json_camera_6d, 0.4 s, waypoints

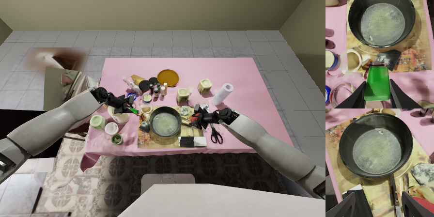R 182 70 804, -67 14 73, 41 -75 51, 60. L -188 7 782, 56 35 75, -2 91 -41, 29. Base. Head 0 62. Camera 930, 1 -46 -89
{"right": {"position": [0.182, 0.070, 0.804], "rotation": [-0.624, -0.643, -0.445, 0.411, -0.754, 0.513], "gripper": 0.060}, "left": {"position": [-0.188, 0.007, 0.782], "rotation": [0.829, -0.212, -0.518, -0.022, 0.913, -0.408], "gripper": 0.029}, "base": [0.000, 0.000, 0.000], "head": [0.001, 1.088]}

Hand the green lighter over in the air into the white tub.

{"right": {"position": [0.246, 0.076, 0.816], "rotation": [-0.549, -0.791, -0.270, 0.658, -0.608, 0.444], "gripper": 0.060}, "left": {"position": [-0.242, -0.013, 0.798], "rotation": [0.917, -0.073, -0.393, -0.103, 0.907, -0.408], "gripper": 0.000}, "base": [0.000, 0.000, 0.002], "head": [0.000, 1.088]}
